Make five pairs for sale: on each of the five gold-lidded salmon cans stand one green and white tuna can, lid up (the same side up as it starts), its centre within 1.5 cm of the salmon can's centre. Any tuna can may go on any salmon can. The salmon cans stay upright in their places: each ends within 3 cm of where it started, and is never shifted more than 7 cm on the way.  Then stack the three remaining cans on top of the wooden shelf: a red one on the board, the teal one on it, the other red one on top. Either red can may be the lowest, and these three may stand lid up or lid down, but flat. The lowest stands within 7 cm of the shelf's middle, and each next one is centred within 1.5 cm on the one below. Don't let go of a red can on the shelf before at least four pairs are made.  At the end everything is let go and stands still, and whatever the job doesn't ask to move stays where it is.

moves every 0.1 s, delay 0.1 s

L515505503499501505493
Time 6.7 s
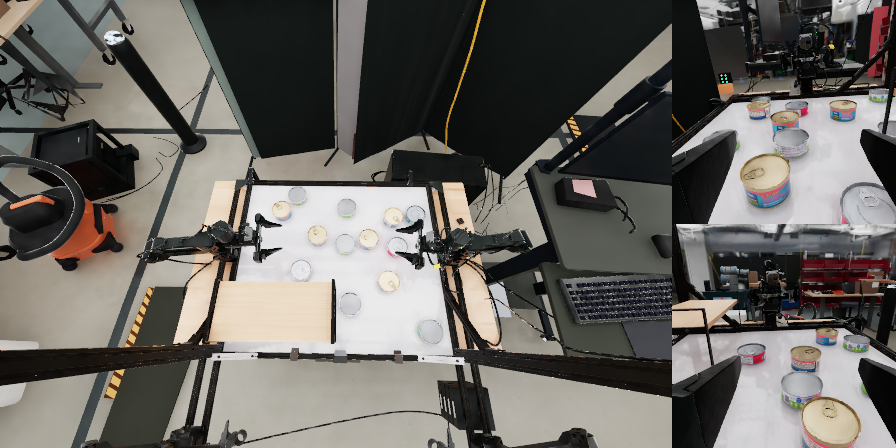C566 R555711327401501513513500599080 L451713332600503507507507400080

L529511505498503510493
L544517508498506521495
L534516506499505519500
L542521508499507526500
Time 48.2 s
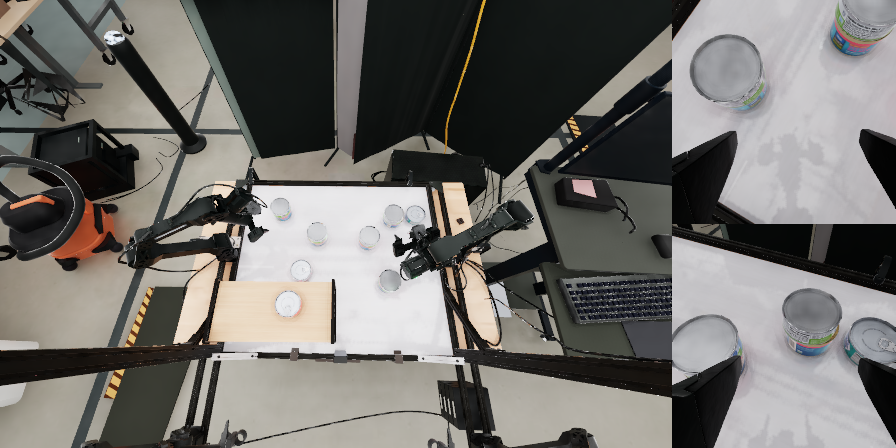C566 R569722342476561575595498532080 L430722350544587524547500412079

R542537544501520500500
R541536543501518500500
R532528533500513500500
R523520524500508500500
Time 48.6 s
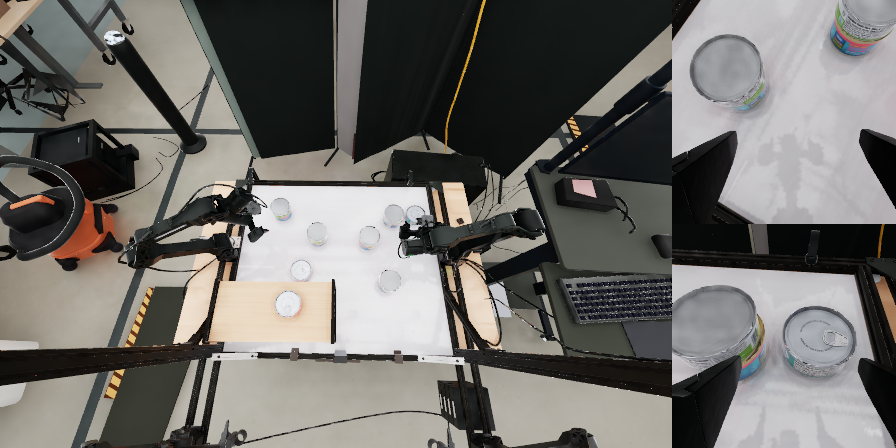C566 R585736359497561579600499505080 L430722350544587524547500412079

R511510512500503499500
R504504504
hold
hold
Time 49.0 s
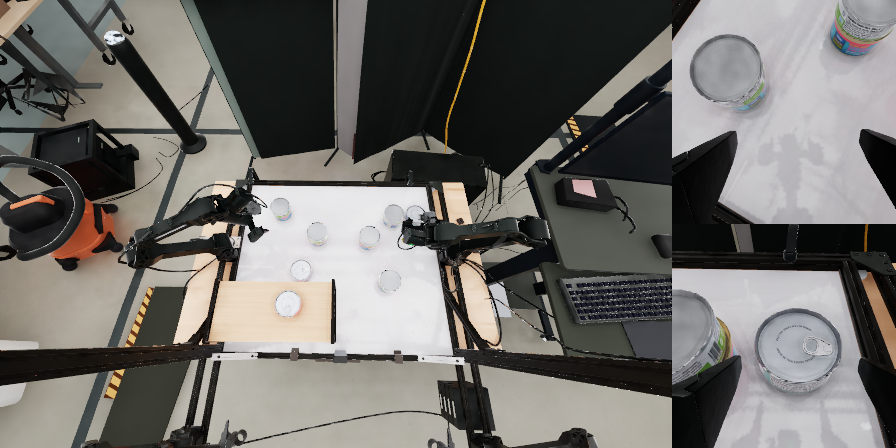C566 R589740363501561579600498500080 L430722350544587524547500412079

hold
hold
R501514502
R502528504
R502531508
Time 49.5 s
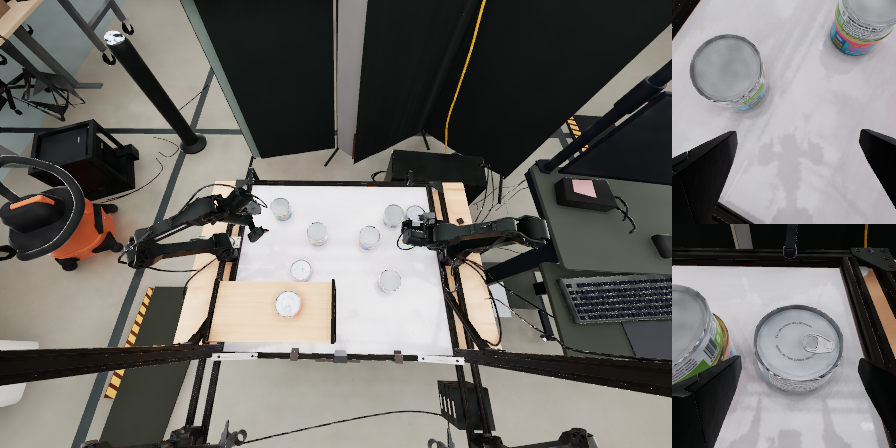C566 R589745364501561579600498500080 L430722350544587524547500412079

R502527512
R502516513
R501508511
R501503506
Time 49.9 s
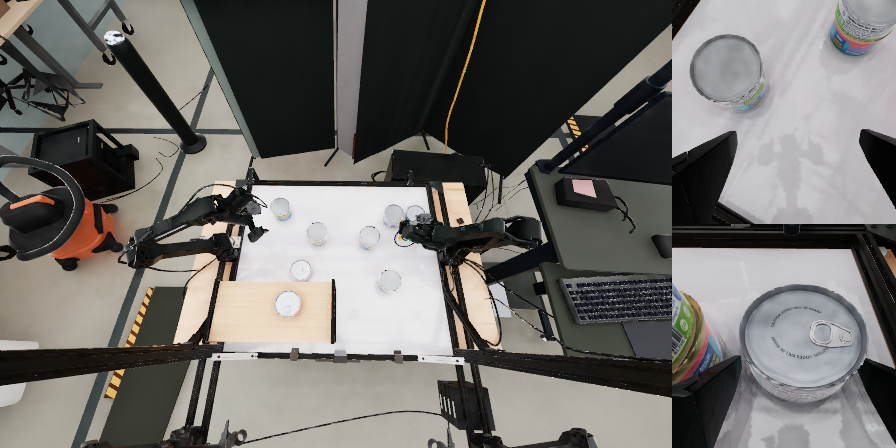C566 R589752368501561580600499500080 L430722350544587524547500412079

R501501502
hold
hold
hold
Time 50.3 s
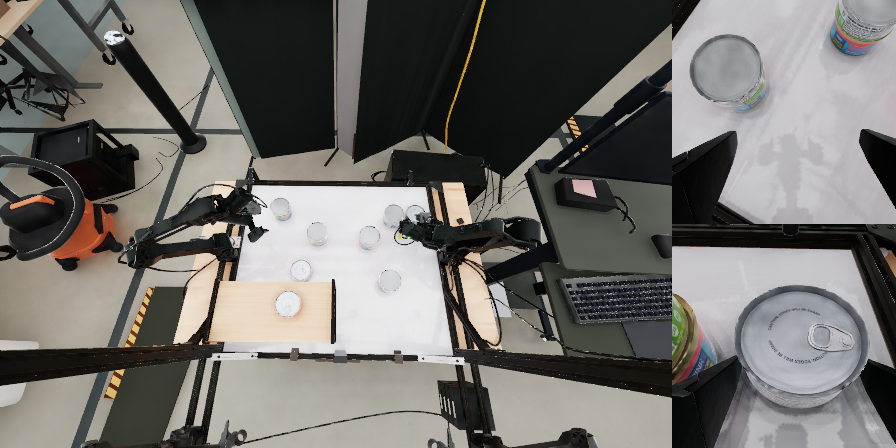C566 R589753369501561579600498500080 L430722350544587524547500412079

hold
R501501499500501500483
R501500499500501500483
R503490499500500500484
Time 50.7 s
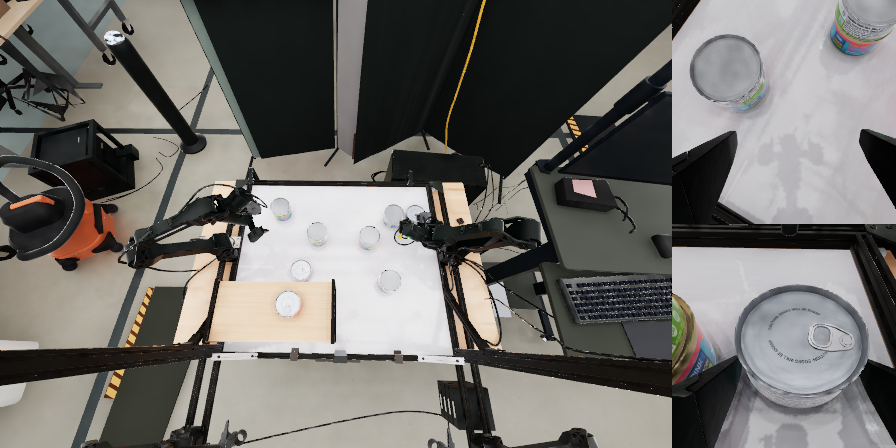C566 R590753369502560580600498499079 L430722350544587524547500412079

R506480499500500500485
R501466495500498500485
R495457491500496500490
R478452481501490501490
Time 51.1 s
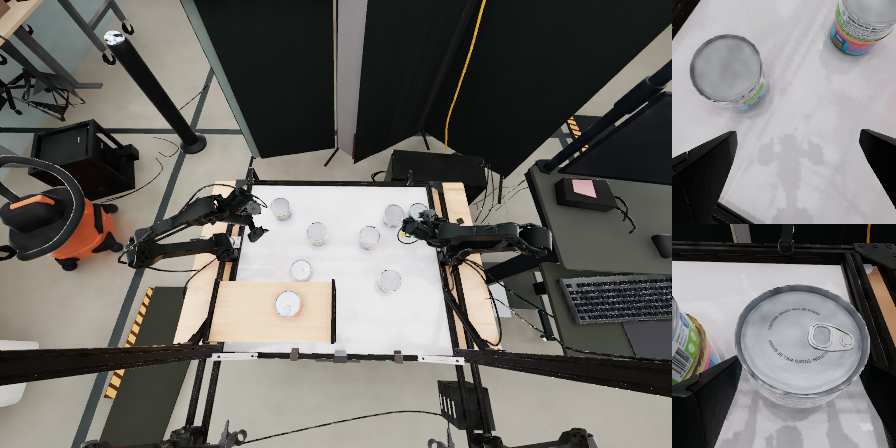C566 R590743367500561579600498502079 L430722350544587524547500412079

R466452473501486500490
R453460465500482501490
R447468461500480500490
R443475458500476500490
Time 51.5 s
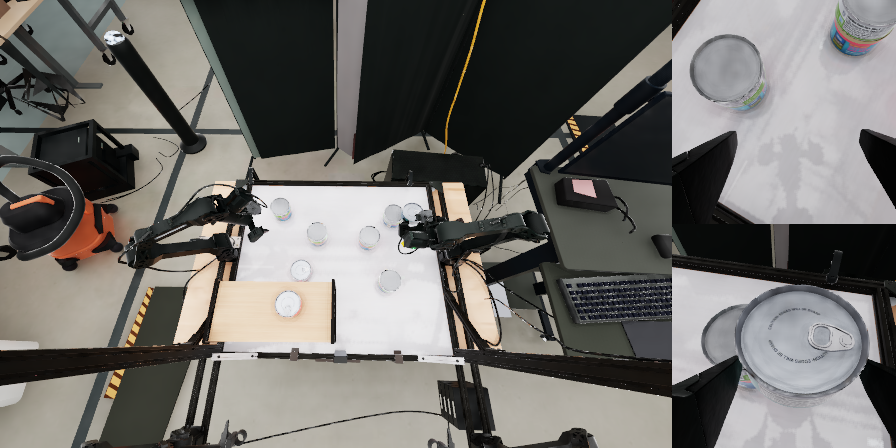C566 R576726356484561578598498522079 L430722350544587524547500412079

R442478458500475501490
R441479458500473501490
R440478457500472500490
R440478457501471500490
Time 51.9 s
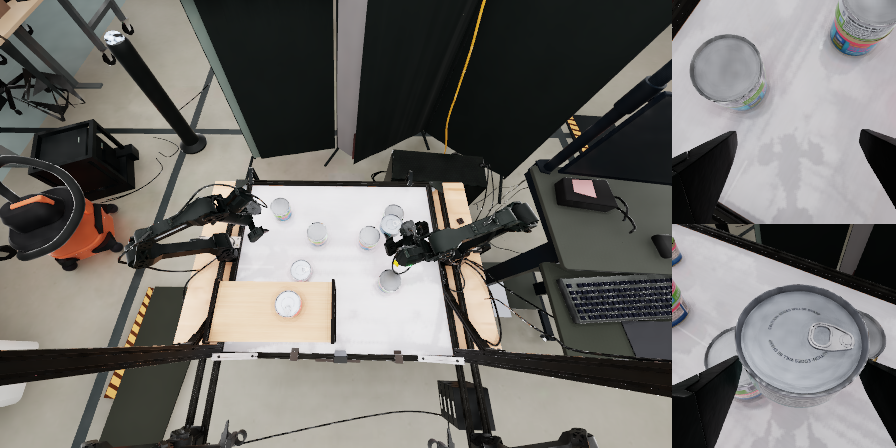C566 R553718339457561567583499555079 L430722350544587524547500412079

R441479457501471501490
R441478457500470501490
R441478457500470500490
R441478457500471501490
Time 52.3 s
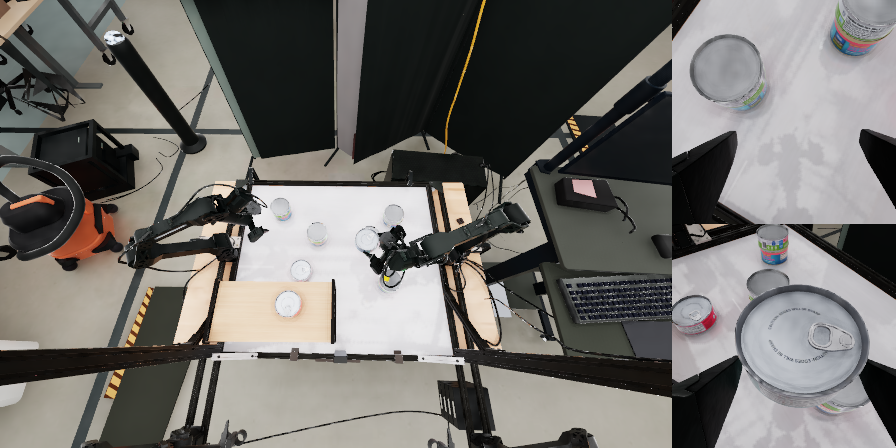C566 R526709320432561540549498587079 L430722350544587524547500412079

R441479456501471501490
R441480456500472501490
R442482455500472501490
R442486455500474501490
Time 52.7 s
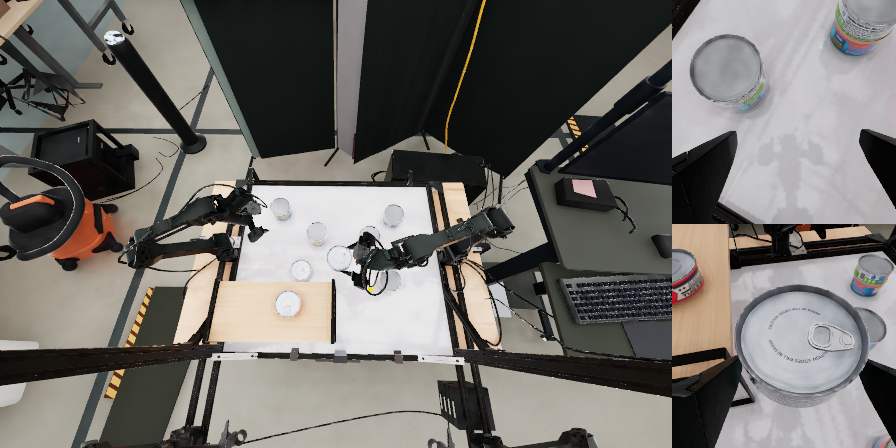C566 R505703305422561514517498599079 L430722350544587524547500412079

R441489454501476501490
R443493455501479501490
R445496456500481501490
R454498462500485500490
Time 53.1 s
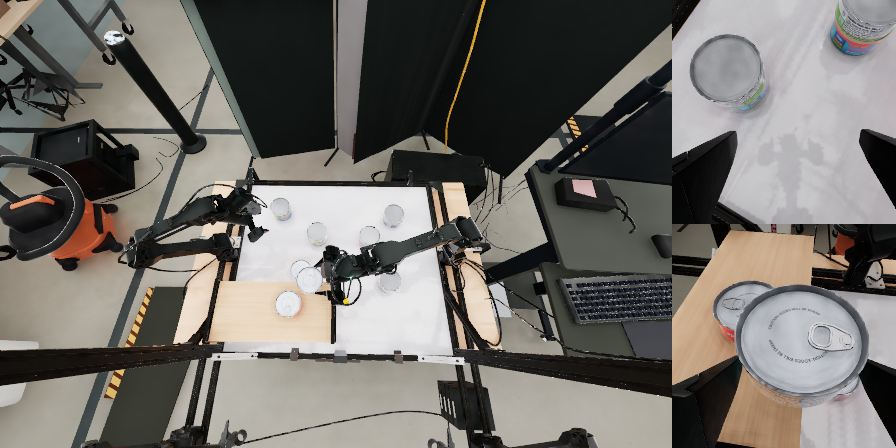C566 R481701288421561489485498599079 L430722350544587524547500412079

R462499468500488500490
R473500476500492501490
R480500482500495501490
R490500491
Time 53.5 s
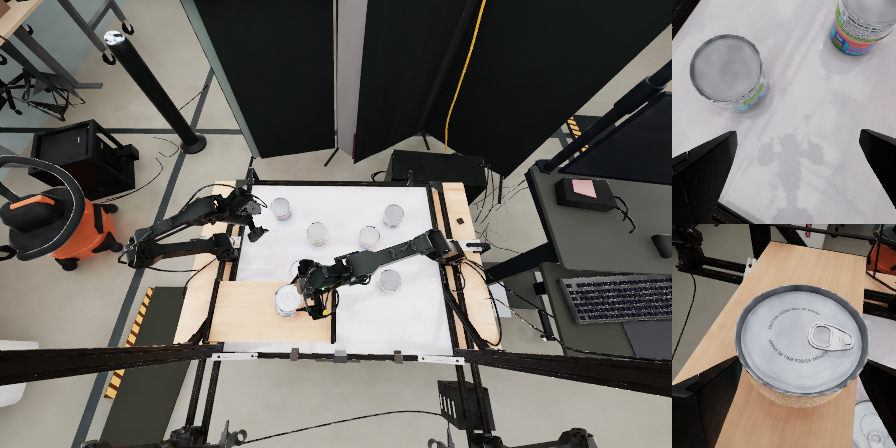C566 R467702276424561477470499595079 L430722350544587524547500412079

R496499497
R499499500
R500498500
hold
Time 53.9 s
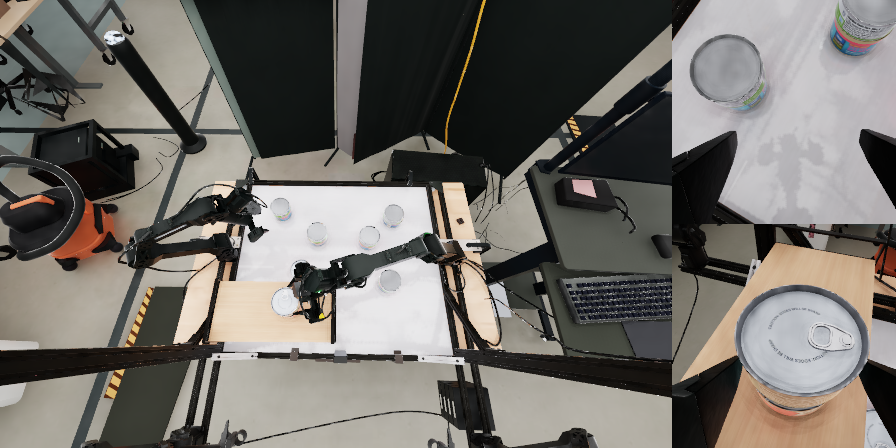C566 R466702275424561477469499595079 L430722350544587524547500412079

R500497500
R500498500
R499498500
R500498500
R499498500
hold
R500498500
hold
R500507500
R500514500
R500516500
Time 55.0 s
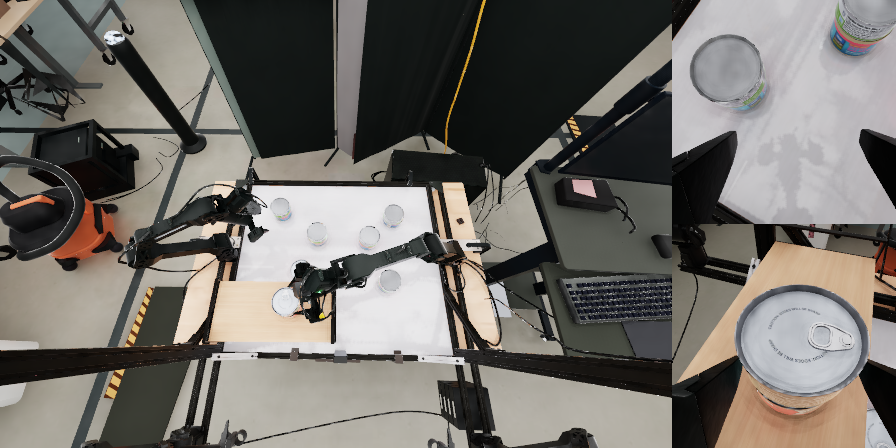C566 R466704275424561477469499595079 L430722350544587524547500412079

R500510500
R500502500
hold
hold
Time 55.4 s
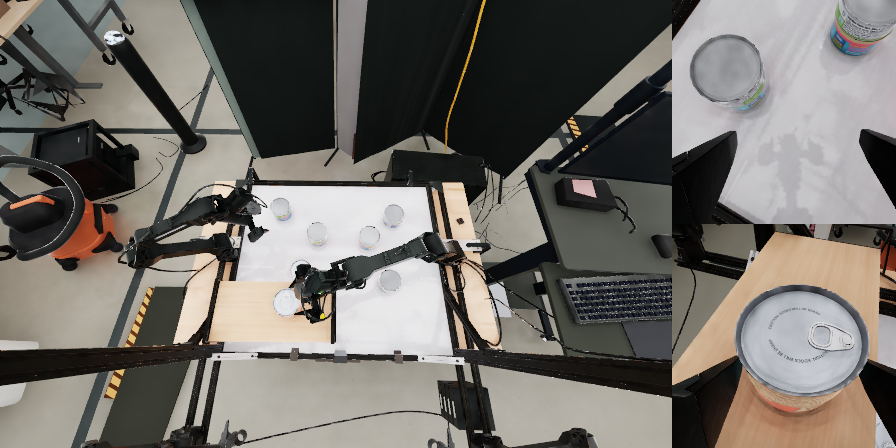C566 R466708275424560476469499595079 L430722350544587524547500412079

hold
R500500500500500500514 L510506488500509501500
L520512478499517501500
R508497502 L528519467500531502500
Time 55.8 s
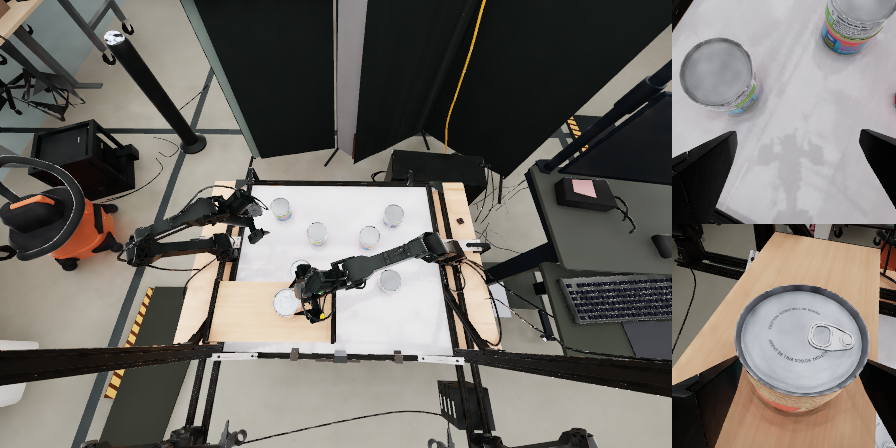C566 R466708275424560476469499595079 L434723346547586519537500407079

R516493505 L532522462500541503500
R531484510 L533522460500547503500
R542475513 L531521462501546503500
R555483517 L532522461502546503500
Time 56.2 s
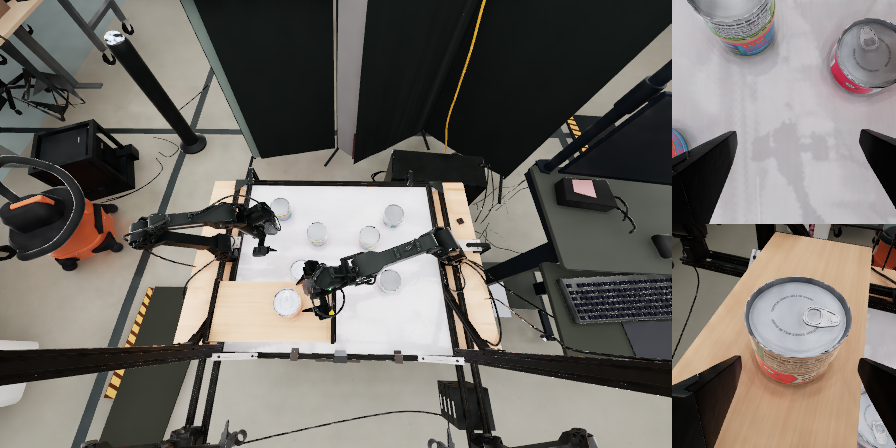C566 R474703278424560476469499595079 L444732332545589493486500401079

R562495520 L533523460502546503500
R566501521500499500500 L529519466501535502500
R566501520 L523515472501523501500
R566499520 L512508485500510500500
